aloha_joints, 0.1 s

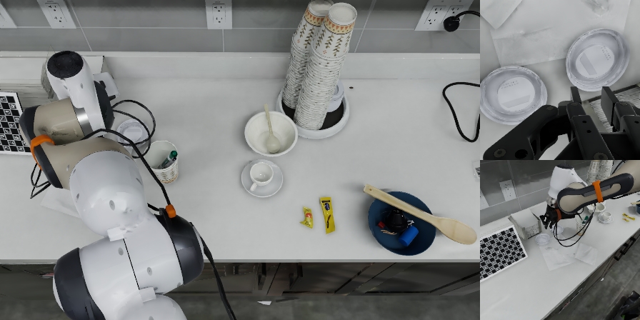R joints 15 41 11 -77 -4 132 39, 723 327 104, 18 16 -97, 21 96 20, 26. Camera 122 -73 1075, 46 -1 -89, 0 -100 1
[0.267, 0.712, 0.190, -1.351, -0.074, 2.311, 0.679, 0.30]

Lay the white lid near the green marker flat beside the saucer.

[0.288, 0.720, 0.169, -1.345, -0.075, 2.309, 0.692, 0.30]
